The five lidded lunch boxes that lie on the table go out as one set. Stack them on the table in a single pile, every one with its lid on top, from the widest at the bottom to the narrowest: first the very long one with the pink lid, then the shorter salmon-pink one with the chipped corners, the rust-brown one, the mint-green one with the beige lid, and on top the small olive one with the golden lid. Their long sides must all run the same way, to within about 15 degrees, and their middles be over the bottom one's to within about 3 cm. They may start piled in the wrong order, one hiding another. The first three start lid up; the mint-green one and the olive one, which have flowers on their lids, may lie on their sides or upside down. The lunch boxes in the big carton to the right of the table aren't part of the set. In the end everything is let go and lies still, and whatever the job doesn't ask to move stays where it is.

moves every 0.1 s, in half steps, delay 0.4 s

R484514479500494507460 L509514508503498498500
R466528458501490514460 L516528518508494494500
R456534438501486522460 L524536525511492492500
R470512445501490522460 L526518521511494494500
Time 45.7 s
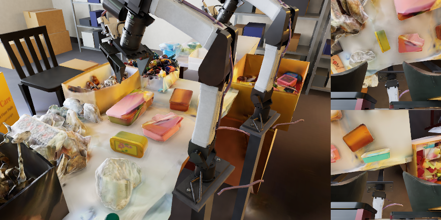C531 R559574530465588532566499575087 L469574426465588532566500575087

R470512445500492523461 L526514521514494495500
R460520445501490524481 L524520525515492496500
R456530438498488524500 L525528526515492493500
R456532435498488524500 L529532528514490492500
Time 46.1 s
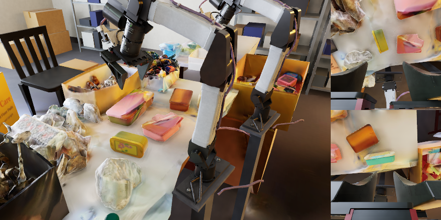C531 R553581526459586530561501579030 L470580428467589531564496577087

R454532437499488526500 L527532529516490491500
R457530437498488524500 L528530527516490491500
R458532439498490524500 L526530528516490491500
R457536440499492526500 L527532529516488491500
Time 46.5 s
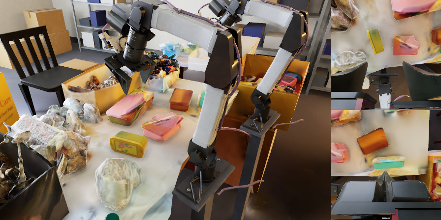C531 R547586518448581528555506583000 L472585431468589533560491580087

R464532447499494521500 L526528528516490491500
R466532448500494520500 L528530527514490489500
R461532449501494522500 L526530528516490491500
R464532449501492522500 L526530528516490491500
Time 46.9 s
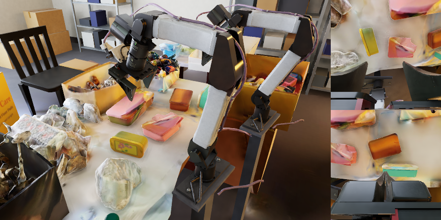C531 R538593508436573524546511588000 L474592435470589536554485583087

R465536451499494518500 L527530525514490489500
R462538453500494520500 L525530526516490491500
R461540452499492518500 L525530526516490491500
R464546452499492516500 L527530525514490489500
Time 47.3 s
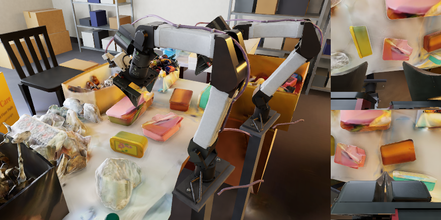C531 R530601499426564519537515592000 L476600438472588538548478585087

R462550453499492516500 L524530525514490489500
R464560452500492513500 L524532525514490489500
R480546470 L521518517512494493500
R481544472498498507500 L519520515512494493500
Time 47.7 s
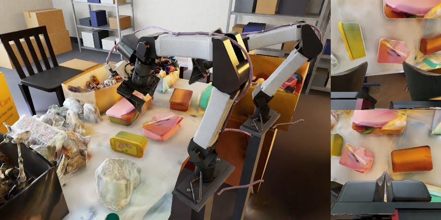C531 R522608490417554513527518594000 L479607442474588541541472587087

R474534472501496514500 L515520516514494495500
R475544467500494513500 L517524515512494493500
R484546472499496506500 L517520515510496493500
R488538484500496507500 L512516513511496494500
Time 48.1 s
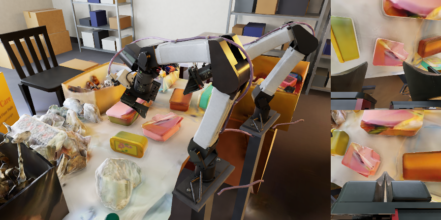C531 R516616483412548508519520596000 L481613444476587543534466588087

R491530492500496510500 L507516510509496496500
R495528496500496510500 L509518506508496494500
R498528494500494507500 L505514504506498495500
R498522494500494507500 L505512504506498495500
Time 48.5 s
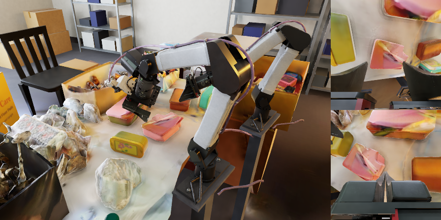C531 R512622478408540504513520597000 L481618446476586545529462588087

R498520494502494506500 L504512505508498497500
R498518494502494506500 L502514503505498496500
R498520494502492506500 L501514502505498496500
R499514496502494503500 L500510500505498496500
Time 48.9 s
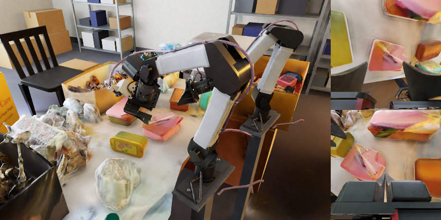C531 R510626477406534502510521597000 L482621446477585547527459587087

R500510497 L500508500
L500506500
hold
hold
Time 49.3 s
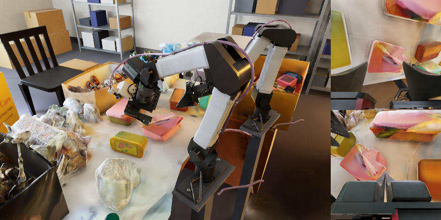C531 R510629476405530500507522597000 L482623447477585548526458587087

hold
hold
hold
hold
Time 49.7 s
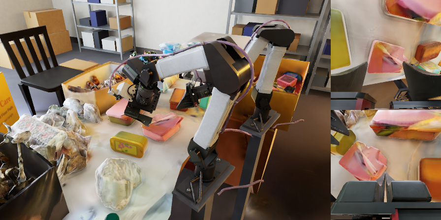C531 R510630475405530499506521598000 L482623447477585548525457587087

hold
hold
hold
R498514501 L499522498
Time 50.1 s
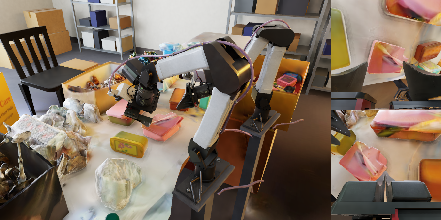C531 R510630475405530499505521598000 L482624447478584549524456587087

R493528500501500502500 L497544500500500497500
R495548494 L507558502
R500556487 L515560506495504496500
R487544480499500498500 L520550513
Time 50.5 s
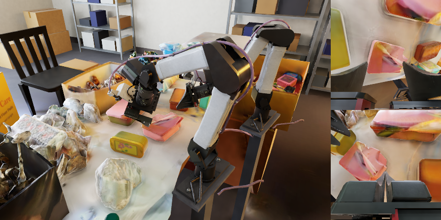C531 R509629476404529499505520598000 L482624447478584549525456586087

R475528477497502502500 L521548517496502501500
R477514483 L517530512
R478496491498504504500 L511516504
R474480479495498506500 L517500515502502499500
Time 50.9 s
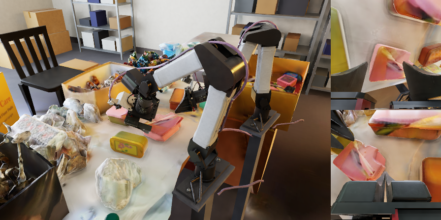C531 R508636475404528499504520598000 L482633448479584549524455586087

R470474460492492509500 L530492530508506494500
R471470449489486508500 L539488535512508489500
R474472447487482510500 L543484537515512483500
R476468438486476511500 L549482541517514482500
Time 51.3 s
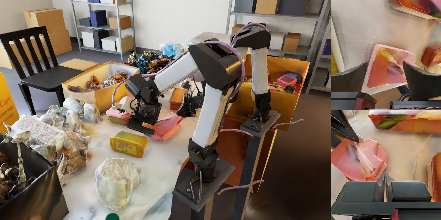C531 R507640473404529498504520598000 L484638449480585549524455586087

R475466431486474511500 L554478544520516480500
R475424431485472514500 L549434551523516485500
R474382432485472519500 L541390557530516490500
R466348448487468522500 L529366568529512488500
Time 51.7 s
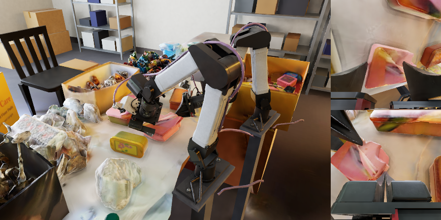C531 R506640472404528498504520598000 L484638450480584550524455586087

R460358450488470527500 L514372578532510496500
R455356464489464526500 L509378581530506493500
R450396470491458514500 L508396587524506489500
R437410483491456512500 L493398606526504491500
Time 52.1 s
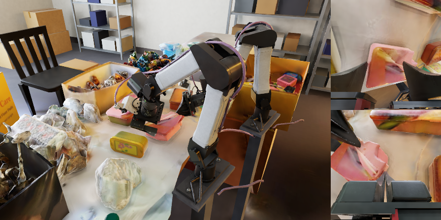C531 R506637472405532497504520598000 L487635449483586548522456587087

R442426474492458513500 L492418602524504492500
R443444468492454509500 L494432598520502490500
R440454468492452506500 L493436600519502488500
R443452468490454507500 L493434600521504491500
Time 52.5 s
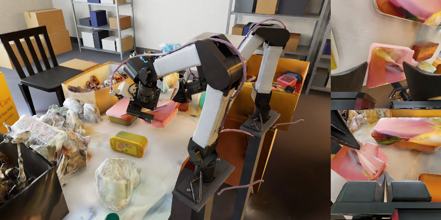C531 R501624479404528496502521598000 L482623455481584550521454586087

R440450468492454509500 L492432604524504492500
R439452469490454507500 L492432609521504491500
R442456464490454507500 L496434606521504491500
R442456464490454507500 L497434608522504493500
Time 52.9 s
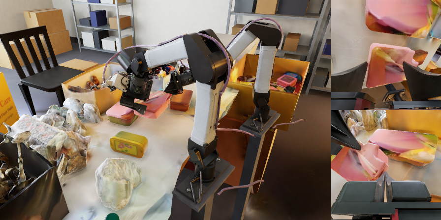C531 R492620488404528492498521598000 L474619464479585549517454587087

R439454463490452507500 L495432612522504493500
R444456460490454507500 L500434608522504493500
R445458457490454507500 L501436610522504493500
R447460450490454507500 L506438606522504493500
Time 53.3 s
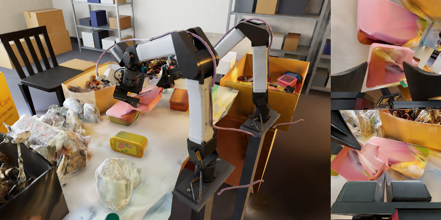C531 R483617497405528487493521598000 L467616472477585548513454588087

R448462449490456507500 L506438606522504493500
R460466437489456506500 L518442597522506493500
R467476430491458504500 L523450590522508493500
R470482425489458506500 L530456585522510493500
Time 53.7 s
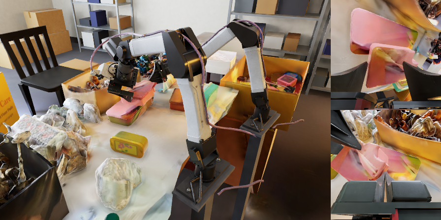C531 R474614506405528483488521597000 L459614480475585547510454588087

R473488422489460506500 L531460584522510493500
R475490418488460504500 L537460582522510493500
R477488417490462503500 L539458581522510493500
R477486417490462503500 L539454581524512495500
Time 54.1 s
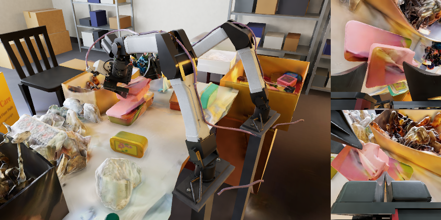C531 R468613511406527480485520597000 L454613486473585546507454589087

R479486416488462504500 L540454583524512495500
R479488416488462504500 L540454583524512495500
R482486413487464502500 L543454580524512495500
R487484410487464502500 L548452576524512495500
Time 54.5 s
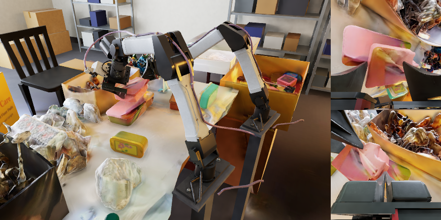C531 R466614514406527478483520596000 L451615488473585545505454589087

R490480407490464503500 L550448572524514495500
R490480407490464503500 L550446572524514495500
R489480406488466504500 L550446572524514495500
R489480406488466504500 L550448572524514495500
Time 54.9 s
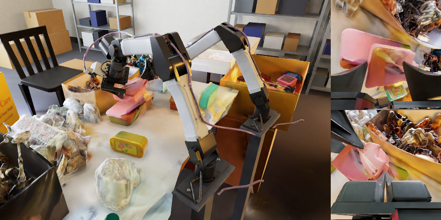C531 R464615515407527476482520596000 L450616489472585545504455589087

R490482404487466502500 L550448572524514495500
R490482404487466502500 L552450571524514495500
R490482404487466502500 L552450571524514495500
R491504396484468499500 L548468564521516491500
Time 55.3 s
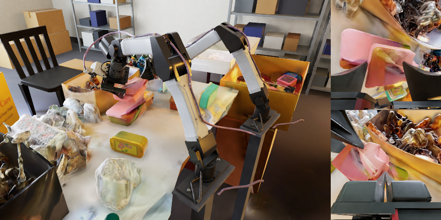C531 R464615515407527476481520596000 L450616489472585545504455589087

R492522388485470497500 L546484558520518490500
R493536382482472493500 L547496552520520487500
R497544377480472490500 L548502546519520485500
R497548377480472490500 L550506545519520485500
R498544381481472492500 L549502551520520487500
R497538387482472493500 L552496556520520487500
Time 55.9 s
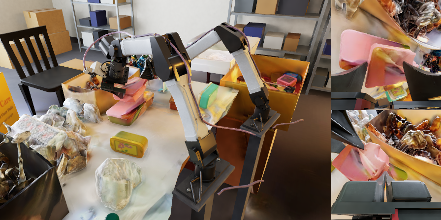C531 R464615516406525477481518597000 L449616490471585545505454589087

R497532387481472495500 L552490556520520487500
R495528388481470495500 L552488556522518489500
R496528390482470493500 L554488557523518487500
R496528390482468493500 L555488556522518486500
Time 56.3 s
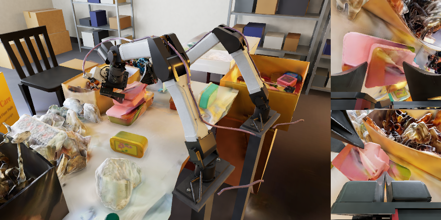C531 R464621514406527479484519597000 L448621488473585545506455589087

R495526388481468495500 L555486556520516487500
R495524388481468495500 L555484556520516487500
R497522387481468495500 L557484555519516485500
R498518386482466493500 L558484554518516487500
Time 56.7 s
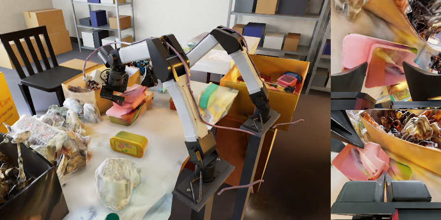C531 R464624514406527480485520597000 L448624488473585545507455589087

R498518386482466493500 L558482554518516487500
R498518386482466493500 L557482552518516487500
R498518386482466493500 L558482554518516487500
R498518386482466493500 L558484554518516487500
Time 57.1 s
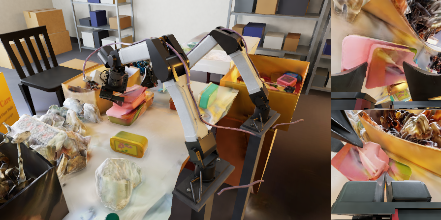C531 R464625514406526481485519597000 L448625489473584546507454588087

R498516386482466493500 L558484554518516487500
R499518406484474492500 L543488540513512490500
R497520427487480492500 L529494528508510494500
R498522444490486493500 L519498518505506496500
R500524460491492492500 L508502507500504500500
R499524473492496493500 L499506498497500502500
R501524484494500492500 L491508492494498505500
R505506504496502495500 L488494481495498506500
R510486523499502498500 L487480472496500508500
R511458532501500502500 L480454467498500511500
R511426537503500508500 L475422467502500513500
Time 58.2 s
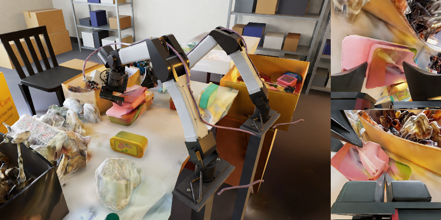C531 R464625514406527481486519597000 L448625489473584546507454588087

R505384529507498512500 L480396477502502513500
R497346515509496516500 L477372493505502514500
R488352504510496520500 L478384507509504518500
R505366506514494515500 L508402514511502514500
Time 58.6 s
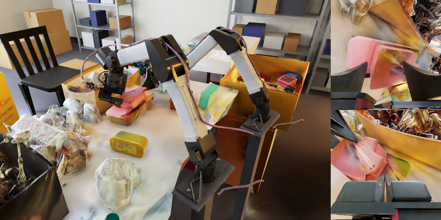C531 R466628516407531481488523597000 L447625485473586544506456589087

R528398511512492503500 L544424512508502507500
R547424519515490496500 L572428516509500506500
R551426527517488499500 L590432522514498505500
R549430525518486501500 L597446525512498503500
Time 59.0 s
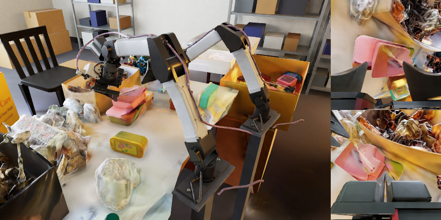C531 R467617519407531481487522597000 L444615483472586544506456590087

R553434523520484503500 L594460521513496500500
R557438525518482504500 L592470515512494499500
R551438521516482505500 L581470511510492500500
R551440524514482509500 L581470511512492499500
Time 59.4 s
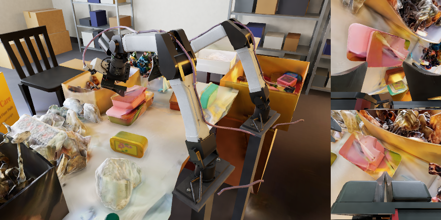C531 R477616523411541478487524596000 L454609485473584547506453588087

R553442523513480510500 L584472511512492499500
R550444520511482512500 L582476508510494497500
R550446522508482514500 L583478510512494496500
R553452520507482515500 L583480510513494498500
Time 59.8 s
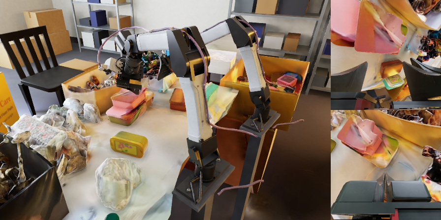C531 R488617527417549474484524596000 L468609487475583550503449586087

R550452520505482516500 L580482507512494496500
R551464521503484518500 L583484507512494496500
R551474521500486520500 L582488505512492496500
R547482519499488518500 L579490505511492494500
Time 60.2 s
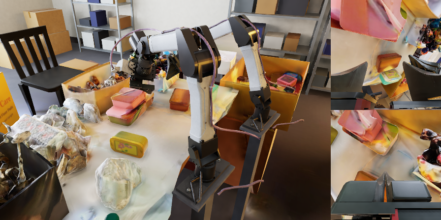C531 R500619531420551468480527594000 L481609489478581554500445583087

R551498514497488515500 L578498503511492494500
R550512510495490514500 L574504504511492494500
R547520509495492514500 L570506502510492493500
R528514504497492512500 L544496502508494497500
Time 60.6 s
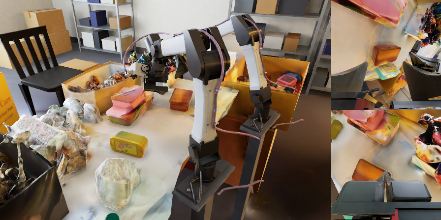C531 R511618535420548463476530592000 L495611490482580557496441581087

R514520495497492510500 L523502500506494498500
R503522490499492508500 L511506502507494500500
R502526489496496505500 L512514499506496498500
R502524493 L514514499
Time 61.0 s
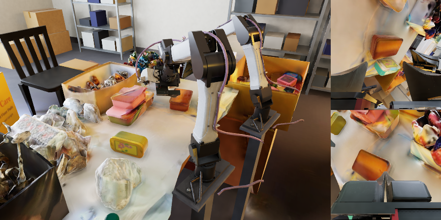C531 R520621538419544461473531591000 L507615491485579560492439579087

R502520493 L514510502
R502518493494498502500 L514506502503500500500
R502516493 L514508502
R502516493 L514510502502500499500
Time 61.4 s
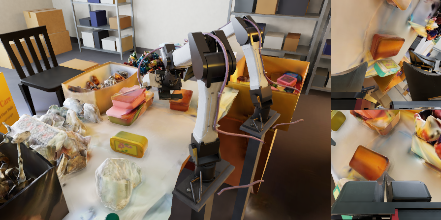C531 R522624538419543460470529591000 L508619491485578561488437577087

R502514493 L517512502
R501512494 L517514502500502497500
R500508493 L514510502
R500504493 L513506500
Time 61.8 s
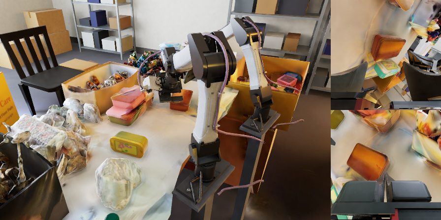C531 R522627538419543459470530591000 L508621491485577562486436576087

R500502493 L511502502
R500500493 L511502502
R498500491494498502500 L510502503
R498502491494500502500 L510502503
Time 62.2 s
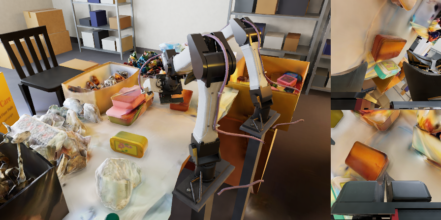C531 R523629539419543459470529591000 L509622491486577563485436575087

R498502491494500502500 L510502503
R498500491494500502500 L510502503
R498498491493500500500 L510502503
R498496491494498502500 L510500503
R498496491494498502500 L507500502
R497496492493500500500
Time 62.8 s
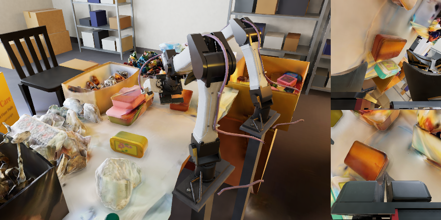C531 R523630539419543459470529591000 L509622491486577563485436575087

R498496494494500502500
R497496492494500502500
R497496492494500502500
R497496492493500500500
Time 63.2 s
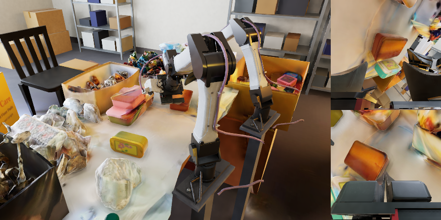C531 R523630539419543459470529591000 L510623491487577563486436576087

R498496491493500500500
R498496491493500500500
R498496491493500500500
R498496491493500500500
R498496491493500500500
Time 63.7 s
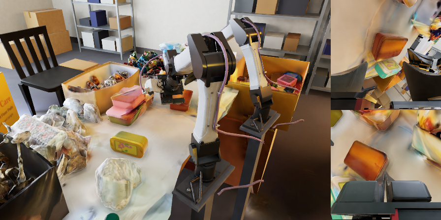C531 R523630539419543459469529591000 L511623491487577563486436576087

R498496491493500500500
R498498494494500502500
R498498497
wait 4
R500504497 L500498500501500502460
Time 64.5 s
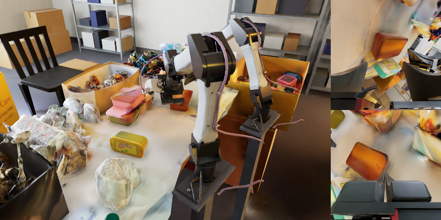C531 R523629538419541459469530590000 L511623491487577563486436576087

R500504497498498497500 L500496500501500502460
R500502497 L499496498501500502460
L499498498501500502460
R493494508505498504500 L499498498501500502460
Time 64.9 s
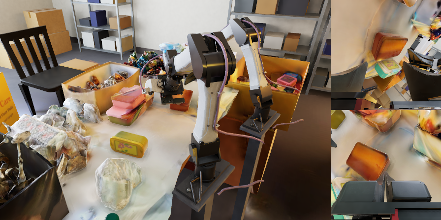C531 R522629538419541458469531590000 L511623491487577563486436576079

R493492508508498504500 L499498498501498502479
R487506502505498504500 L493518498
R481518495504496502500 L488540497500498503500
R483532491 L486566488
